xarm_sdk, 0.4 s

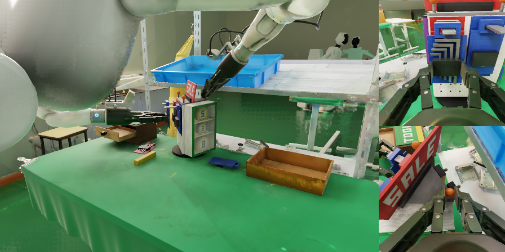R 505 -53 248, 30 69 -65, 94 -35 6, 16. L 422 95 150, 68 -73 -7, -73 -68 0, 46. Camera -435 -534 422, 82 49 -28, 51 -86 0
right.set_servo_cartesian([505.4, -53.1, 247.7, 174.4, -48.9, 74.0])
right.set_gripper_position(143)
left.set_servo_cartesian([422.2, 95.0, 149.9, 177.9, -85.9, -45.0])
left.set_gripper_position(410)

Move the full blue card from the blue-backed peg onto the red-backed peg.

right.set_servo_cartesian([508.1, -54.0, 249.5, 173.8, -49.1, 74.1])
right.set_gripper_position(133)
left.set_servo_cartesian([429.2, 86.3, 149.6, 177.3, -86.1, -44.5])
left.set_gripper_position(298)
